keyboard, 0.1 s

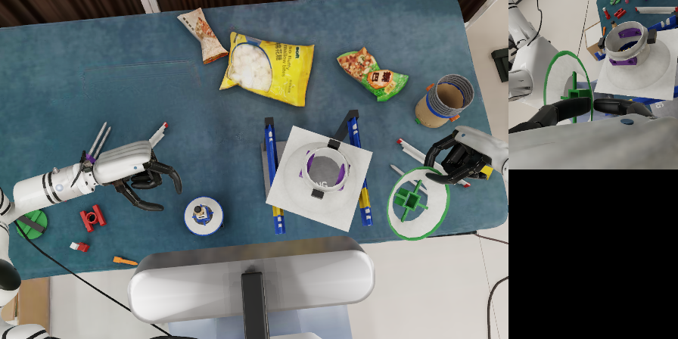R 299 741 162, -78 54 -31, -1 49 87, 1, tips 3 105 109, -12 110 142, -18 69 92, -34 75 80, -50 77 69. L -157 790 127, 69 31 -65, 72 -33 61, 39, tips -1 94 123, 17 129 147, 20 69 88, 37 74 78, 53 78 69. Camera 1119, 0 97 23, 100 0 0

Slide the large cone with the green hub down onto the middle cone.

R> a14 r9 s2 i3 j3 x1 L> d14 r12 w4 k1 e1 l3 z6
